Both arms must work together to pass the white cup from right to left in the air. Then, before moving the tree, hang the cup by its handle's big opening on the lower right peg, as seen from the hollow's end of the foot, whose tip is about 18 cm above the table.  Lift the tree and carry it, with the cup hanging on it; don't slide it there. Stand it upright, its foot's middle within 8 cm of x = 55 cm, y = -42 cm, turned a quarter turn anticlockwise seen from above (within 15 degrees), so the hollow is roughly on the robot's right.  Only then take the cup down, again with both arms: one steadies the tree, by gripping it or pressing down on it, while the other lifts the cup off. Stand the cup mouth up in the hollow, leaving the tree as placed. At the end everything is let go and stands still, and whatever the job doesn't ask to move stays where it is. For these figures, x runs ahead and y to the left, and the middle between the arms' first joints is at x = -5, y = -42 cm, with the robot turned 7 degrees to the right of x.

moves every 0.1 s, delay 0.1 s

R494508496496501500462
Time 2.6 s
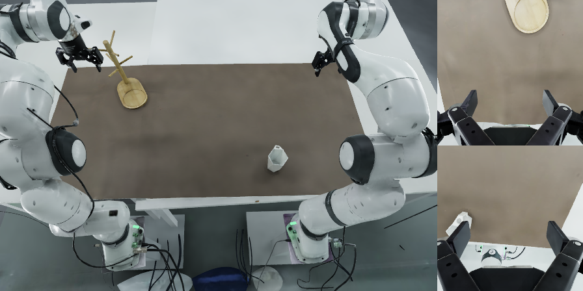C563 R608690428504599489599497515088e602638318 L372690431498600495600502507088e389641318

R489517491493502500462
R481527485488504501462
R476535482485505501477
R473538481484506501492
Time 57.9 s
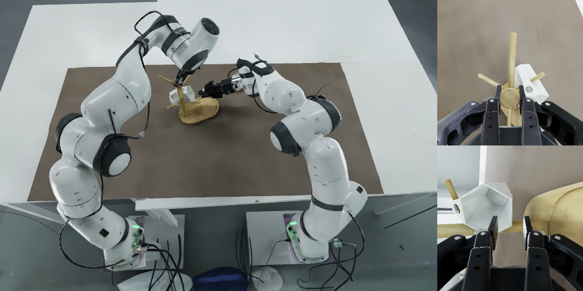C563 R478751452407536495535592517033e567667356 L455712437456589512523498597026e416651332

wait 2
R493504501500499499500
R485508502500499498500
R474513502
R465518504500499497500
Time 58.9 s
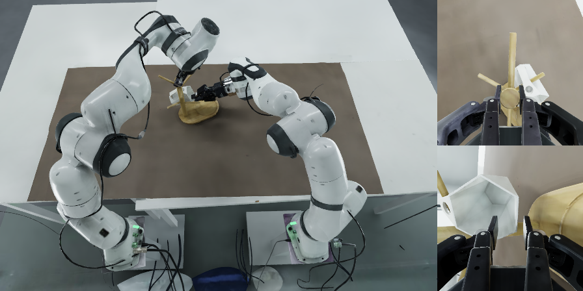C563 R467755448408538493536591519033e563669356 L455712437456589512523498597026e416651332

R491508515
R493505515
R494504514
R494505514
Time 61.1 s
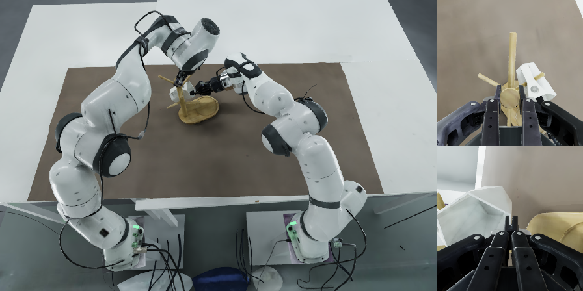C563 R465753458408538491534590526003e561678361 L455712437456589512523498597026e416651332

R487490530509491503497
R486488535508491502497
R485486539506492502497
R490485533501498498497
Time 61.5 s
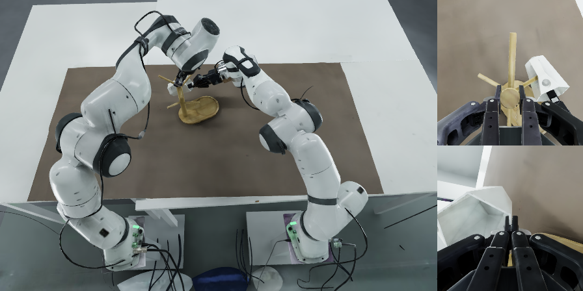C563 R461749467408537488531588535003e561687366 L455712437456589512523498597026e416651332

R495487525497503494497
R502490509494509490497 L500500499500500500527
R507490497493514487497 L500500499500500500527
R510489488492517486497 L504492498500500500527
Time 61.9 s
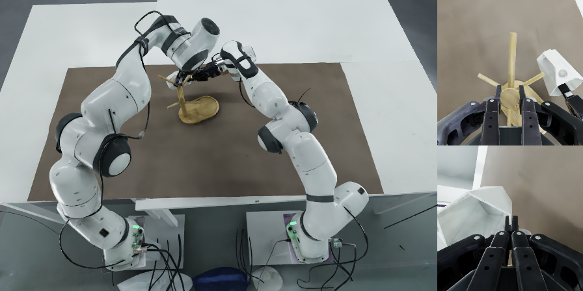C563 R461748473410543491538588529003e561693369 L455712437456589512523498597030e416651332

R513489479490519485497 L509482497500500500517
R517490473489519485497 L507465495
R521491471489519486497 L502452492
R519494474492514490497 L501456493
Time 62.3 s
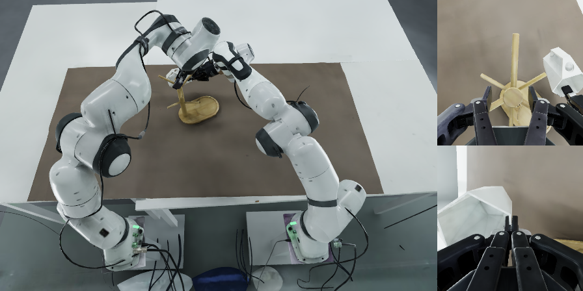C563 R462746472417556503556582513003e557683361 L455709436455589511523499597053e416650332

R518497476493512491497 L487466493501501499536
R518499478493511491497 L474476493501501500536
R517500479492512490497 L463484492500501500534
R516498479492512490497 L454488490500501500520
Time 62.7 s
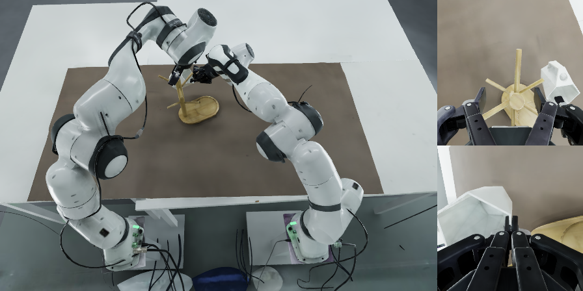C563 R467745468426566510566575496003e555673353 L450701434455588511522499597081e413648329

R514496478492513490497 L451490490500501499508
R514496478493512490497 L452490490
R515496478493512490497 L453491490
R515496478493513490497 L454491490501502498500
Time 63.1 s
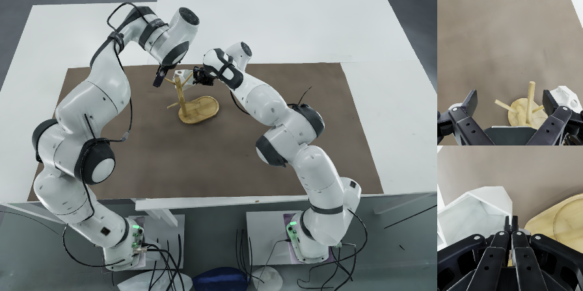C563 R470745465434574514572567483003e554670348 L436700432454588510521500598088e407644323

R515496479493513490497 L456491490502503498500
R516496478493513490497 L456491490502503498500
R516497478492514489497 L455491490502502498500
R515497480493512491497 L462491491502502498500
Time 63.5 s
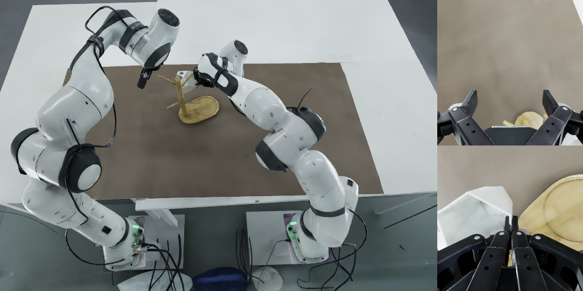C563 R474744461447583517576555465003e553666342 L420699429455589510522500598088e400641315

R515497478492513490497 L469491493502502498500
R517498476491514488497 L475492495502502499500
R519498473489516487497 L486492497502502499500
R519497472488517486497 L494492499502502499500
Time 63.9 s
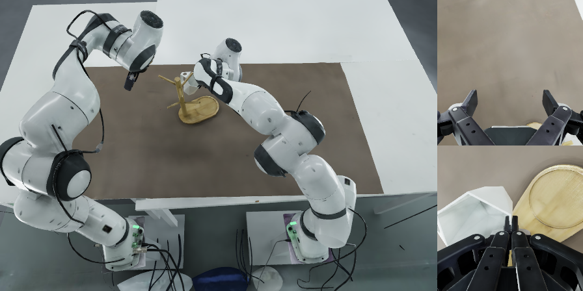C563 R478743457461590519575543449003e551665338 L411699427455589510521500598088e396639310

R519497472488517486497 L500492501501502499500
R519496474488517486497 L502491502501502499500
R518495477488518486497 L502491503502502498500
R518495480488518485497 L502491503502502498500
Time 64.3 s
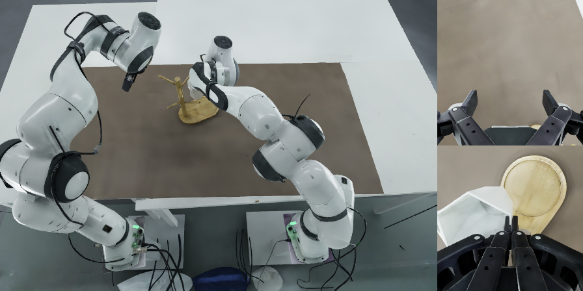C563 R483742450478597513567525430003e549664334 L410699426455589510522500598088e395639309

R516502484490516486497 L502491502
R513510490492513487497 L501493500
R510516493494510488497 L502495500
R507515497497506491497 L502498500
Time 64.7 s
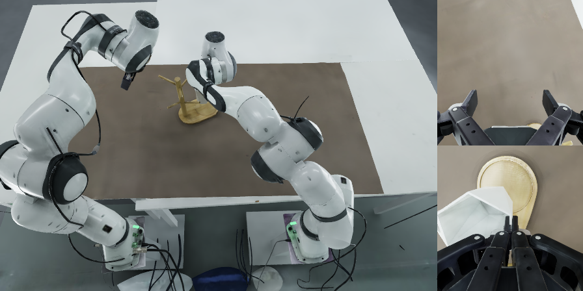C563 R487742445491599506557510418003e548665334 L410697427456589512523498597088e395639308

R505514500498502493497 L503501501
R504511501499500495497 L502502501
R504510501499499497497 L502502501
R504509501 L501502501
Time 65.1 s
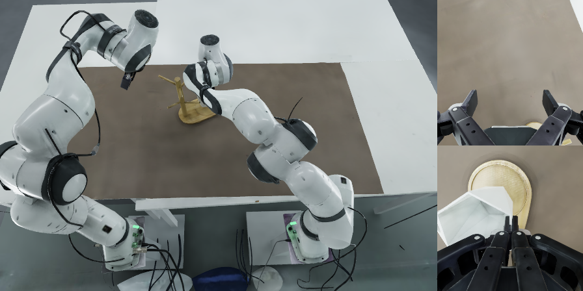C563 R488746444495600505554507416003e546668335 L410697427456589513524498597088e395639308

R503510501 L501502501
R503510501 L501502501
R503508501 L501502501
R502506501 L501502501
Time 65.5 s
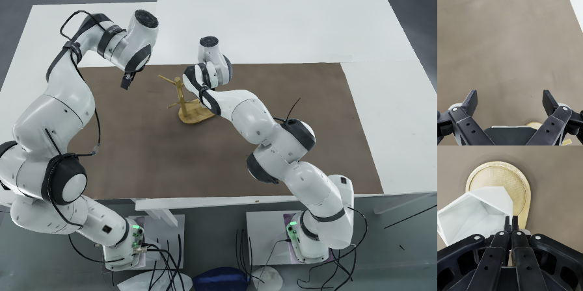C563 R488748444496600505554506416003e545669335 L410697427456589513523498597088e395639308

R502505501 L501502501
R502504501 L501502501
R502503501
R501503500
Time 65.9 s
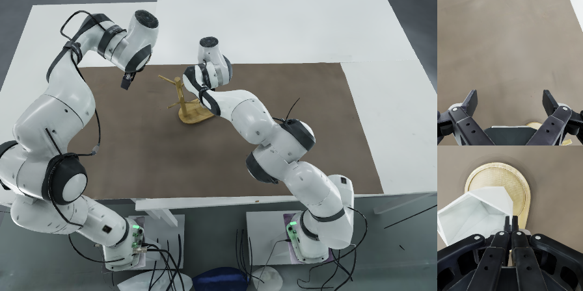C563 R489748445497600505554506416003e545669335 L410697427456589513523498597088e395639308

R500502500
hold
hold
hold
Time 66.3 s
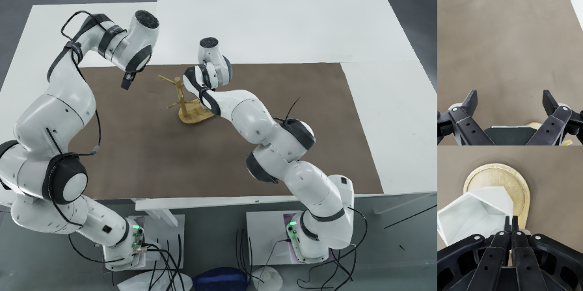C563 R489749445497600504555505416003e545669336 L410697427456589513524498597088e395639308

hold
hold
hold
R501503499501500501497
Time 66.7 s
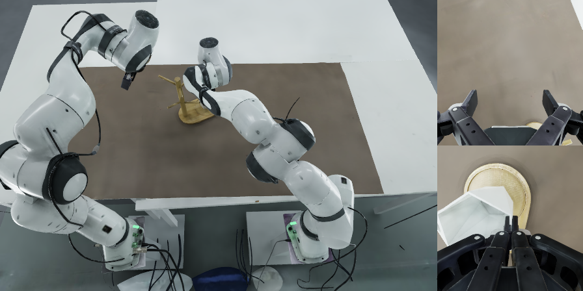C563 R489749445497600505555506417003e545669336 L411697427456589512523498597088e395639308

R501507498502501502497
R502509497
R503511494
R502510492500500502497
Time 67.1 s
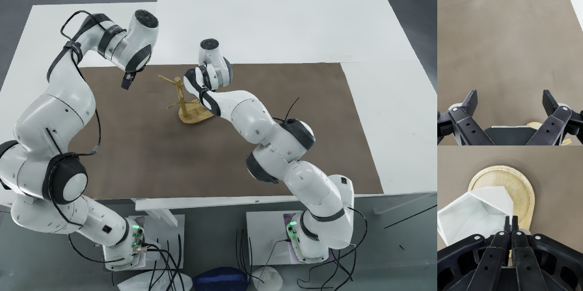C563 R489751446496600507555508417003e545669336 L411697427456589513523498597088e395639308

R501509492
R501508491
R500507491
R500504491
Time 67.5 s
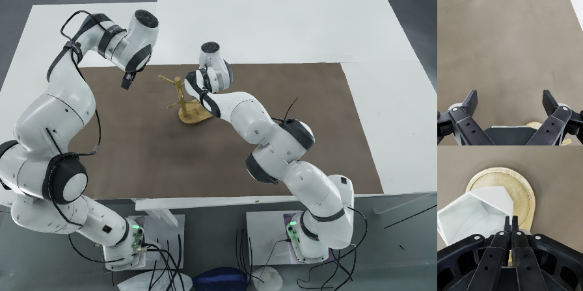C563 R489754446496600508556509417003e545669335 L411697427456589513523498597088e395639308

R500502492
R500500492
R499501492
R499501492
R499501492
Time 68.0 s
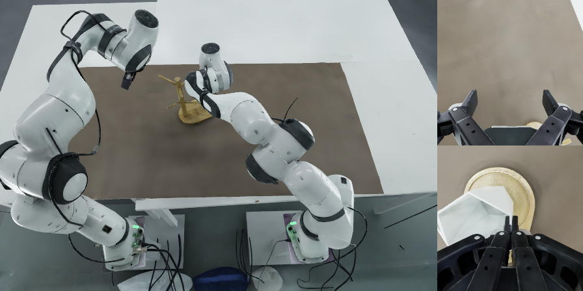C563 R489754446496600508556509417003e545669335 L411697427456589513523498597088e395639308

R499500492
R500500493
R500500496
hold
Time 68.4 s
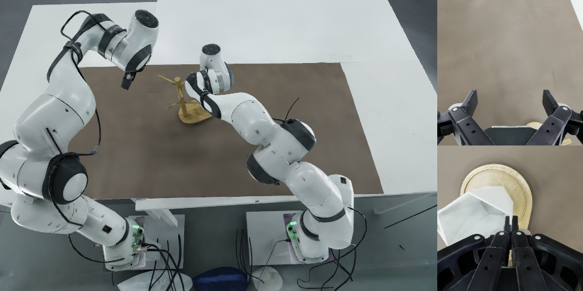C563 R489754444495600507555508417003e545668334 L411697427456589513523498597088e395639308

hold
R500500502
R500500502
hold
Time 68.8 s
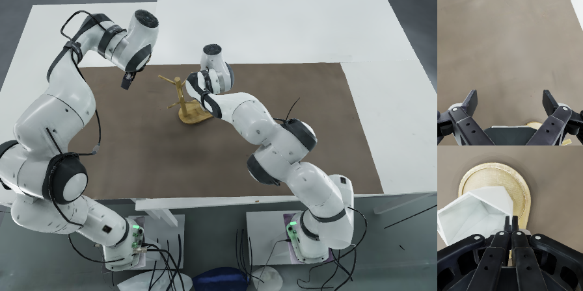C563 R489754444494600506555509417003e546667334 L411697427456589513523498597088e395639308

hold
hold
hold
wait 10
R499500501501500500527
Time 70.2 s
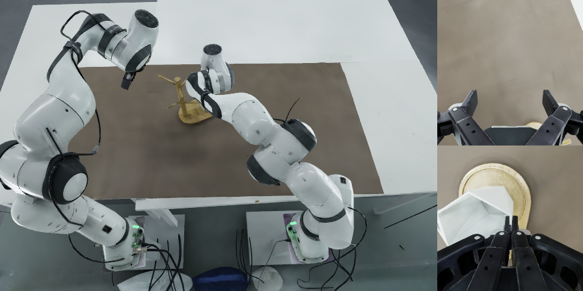C563 R490754444494600507555509417003e545668334 L410697427456589512523498597088e395639308

R499500501501500500527
R499500501501500500527
R499500501500500500516
hold
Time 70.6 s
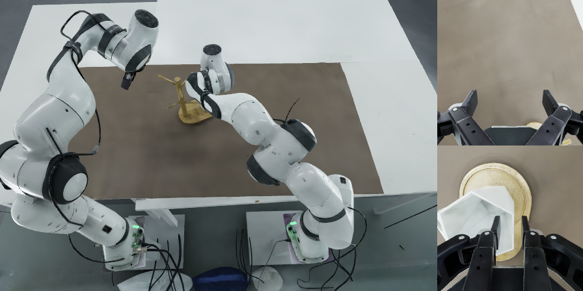C563 R489754444494600507555509417030e545668333 L410697427456589512523498597088e395639308

hold
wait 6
R501490500
R502480499
R508461499
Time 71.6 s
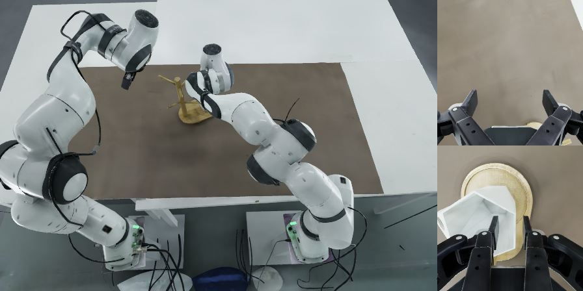C563 R489753445494599508555510417031e546667334 L411697427456589512523498597088e395639308

R515445497
R526438498498501499540
R536436500498501499540
R536448500498501499540
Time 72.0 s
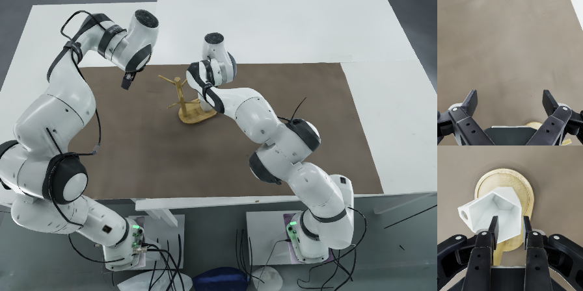C563 R493738448493599509555511417043e549664334 L411697427456589512523498597088e395639308

R533462499498500499540
R523479496498499498534
R515491494498499497522
R509498492499499496510
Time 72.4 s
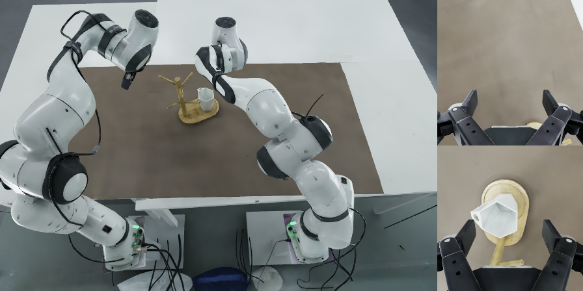C563 R499728450491599508554512416088e553661334 L411697427456589512523498597088e395639308

R508499492499499496500
R507499492499499496500
R507499493499499496500
R505499493
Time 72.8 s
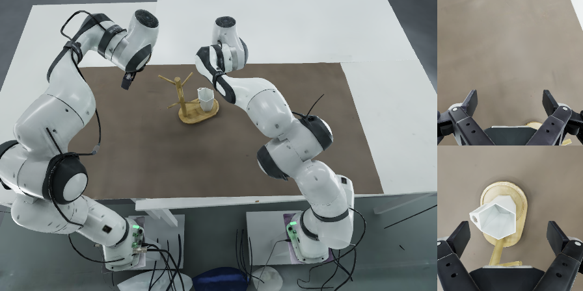C563 R500729449494599508555510417089e553661334 L411697427456589512523498597088e395639308

R503498494
R501497495
R501497496
R501498497
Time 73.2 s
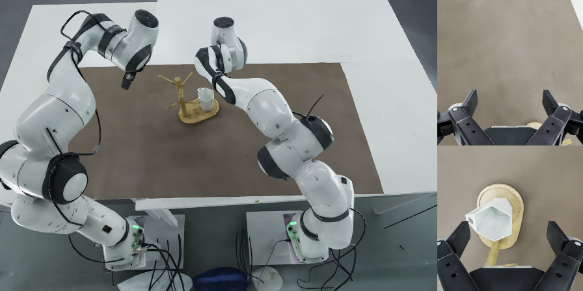C563 R501728448495600508556509418089e553660334 L411697427456589512523498597088e395639308

R501500498
R501502498
R501504499
R501503499
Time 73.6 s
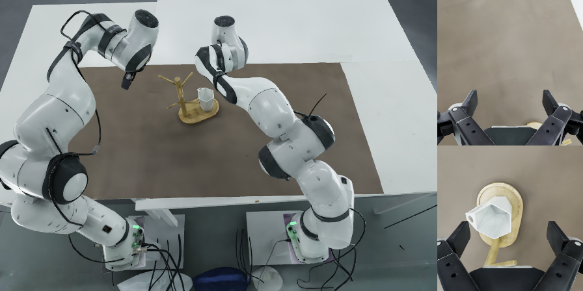C563 R501728448495600507555509417089e554660334 L411697427456589512523498597088e395639308

R500502500
hold
hold
hold
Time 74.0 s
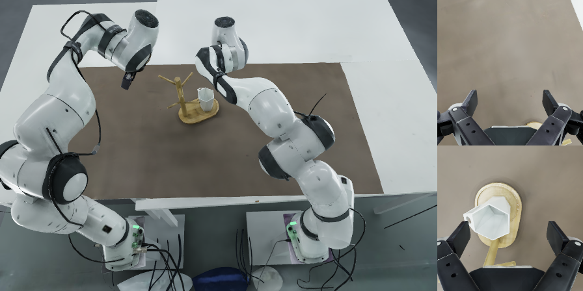C563 R501728447495600507555508417089e554660334 L411697427456589512523498597088e395639308

hold
hold
hold
hold
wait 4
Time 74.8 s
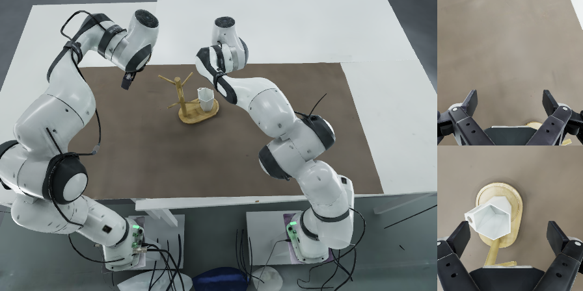C563 R501728448495600507555509417089e554659334 L411697427456589512523498597088e395639308

hold
hold
hold
hold
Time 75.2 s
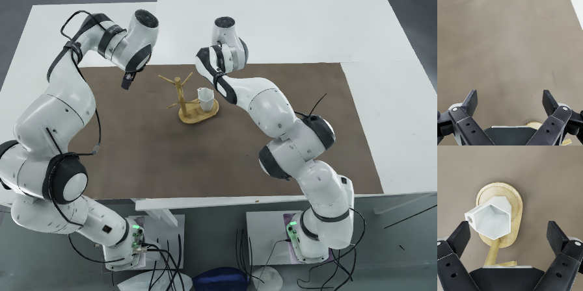C563 R501728448495600507555509417089e554659334 L411697427456589512523498597088e395639308

hold
hold
hold
hold
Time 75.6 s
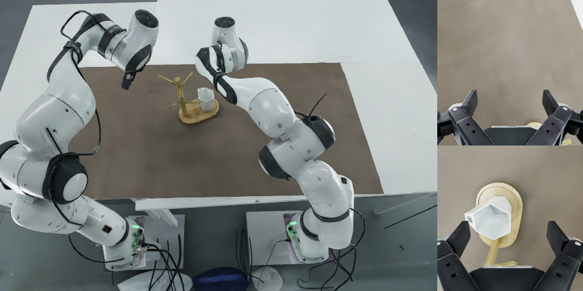C563 R501728448495600507555509417089e554659334 L411697427456589512523498597088e395639308

hold
hold
hold
hold
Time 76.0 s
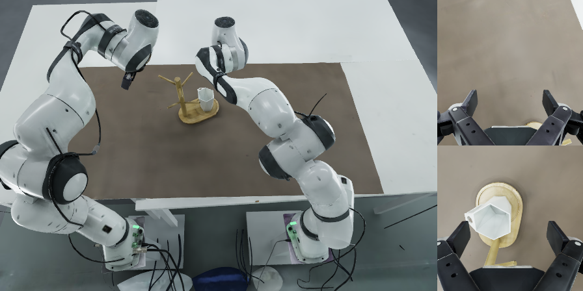C563 R501728448495600507555509417089e554659334 L411697427456589512523498597088e395639308

done
